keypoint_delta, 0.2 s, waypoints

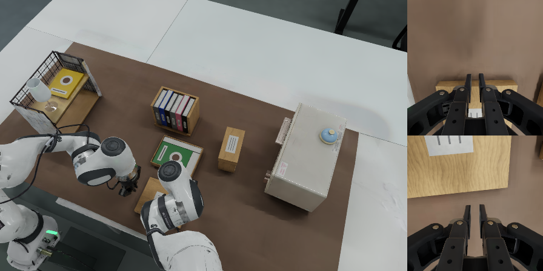R -51 1114 351, 12 99 5, 41 -9 91, 13. L -280 1127 411, -1 100 -1, 37 2 93, 14. Camera 1189, 0 87 50, 100 0 0

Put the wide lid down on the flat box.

R516509484478500489477504500 L501505497504500507503501498
